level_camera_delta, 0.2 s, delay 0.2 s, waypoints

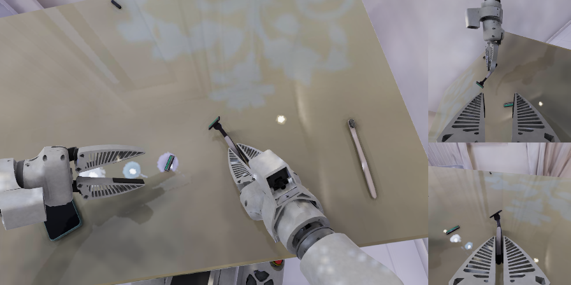R -5 527 138, -40 63 67, 87 3 49, 12. L -204 480 99, 83 51 22, -19 62 -76, 62. Camera 580, -10 95 29, 99 10 0

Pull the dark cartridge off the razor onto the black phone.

R486492494501474499488 L500500500500500500499
